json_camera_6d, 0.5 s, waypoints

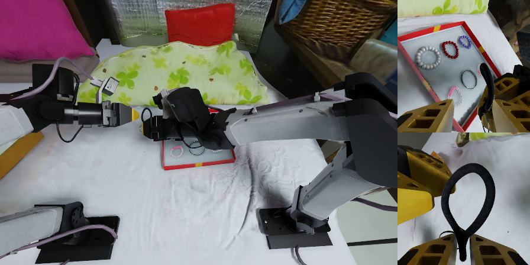R -155 -14 492, -87 -1 50, 50 -6 86, 9. L -197 -50 484, 77 -2 64, 64 1 -77, 32. Camera 556, 3 -61 -79
{"right": {"position": [-0.155, -0.014, 0.492], "rotation": [-0.024, -0.998, -0.057, 0.499, -0.061, 0.864], "gripper": 0.009}, "left": {"position": [-0.197, -0.050, 0.484], "rotation": [-0.009, -1.000, -0.022, 0.644, 0.011, -0.765], "gripper": 0.032}}

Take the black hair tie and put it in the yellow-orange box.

{"right": {"position": [-0.149, -0.002, 0.513], "rotation": [-0.036, -0.999, -0.028, 0.535, -0.043, 0.844], "gripper": 0.000}, "left": {"position": [-0.193, -0.049, 0.478], "rotation": [-0.021, -1.000, -0.018, 0.621, 0.001, -0.784], "gripper": 0.033}}
